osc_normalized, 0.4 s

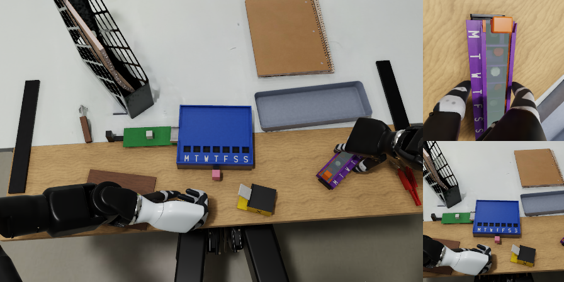R 484 -269 13, 12 13 -98, 69 70 17, 50, tips 10 35 210, 15 98 204, -3 54 137, -25 64 135, -47 75 135. L 373 89 26, 48 -33 -82, -57 -82 0, 65, tips 4 32 180, 14 145 185, 25 88 133, 47 95 126, 69 106 120. Camera 119 51 891, 42 0 -91, -1 -100 0

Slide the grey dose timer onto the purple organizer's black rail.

[0.000, 0.000, 0.000, 0.000, 0.000, 0.000, 0.27, 0.000, 0.000, 0.000, 0.000, 0.000, 0.000, 0.000, 0.000, 0.000, 0.000, 0.000, 0.000, 0.000, 0.000, 0.000, 0.003, -0.008, -0.034, -0.003, 0.007, 0.014, -0.30, 0.000, 0.000, 0.000, 0.000, 0.000, 0.000, 0.000, 0.000, 0.000, 0.000, 0.000, 0.000, 0.000, 0.000, 0.000]
